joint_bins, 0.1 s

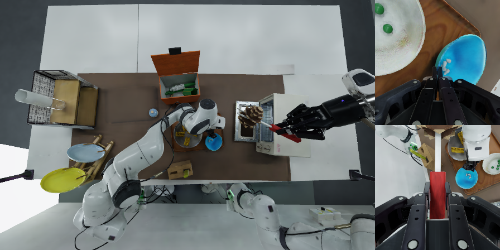R joints 96 -37 -78 -83 12 73 -36, 460 -333 472, -30 65 -70, 79 -24 -56, 22. L joints -29 55 -39 -62 7 103 5, 443 -169 57, -40 -19 -90, -75 -50 44, 4. Camera 435 -17 874, 9 0 -100, 0 -100 0

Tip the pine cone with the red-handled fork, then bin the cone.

128 128 128 128 128 128 128 1 128 129 128 128 129 129 129 0
